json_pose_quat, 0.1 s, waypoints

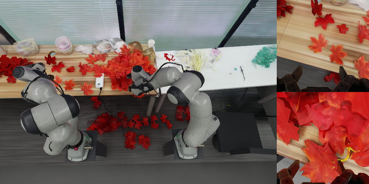R 433 -36 30, 0 -1 -100, 40 -92 1, 88. L 420 658 248, 37 10 -93, 26 -97 0, 87. Camera -175 -14 1323, 41 -3 -91, -2 -100 2
{"right": {"position": [0.433, -0.036, 0.030], "rotation": [0.007, 0.979, 0.206, 0.000], "gripper": 0.088}, "left": {"position": [0.420, 0.658, 0.248], "rotation": [0.025, -0.973, -0.128, -0.192], "gripper": 0.087}}

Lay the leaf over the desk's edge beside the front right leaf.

{"right": {"position": [0.428, -0.043, 0.031], "rotation": [0.001, 0.978, 0.210, 0.000]}, "left": {"rotation": [0.024, -0.973, -0.129, -0.190], "gripper": 0.088}}
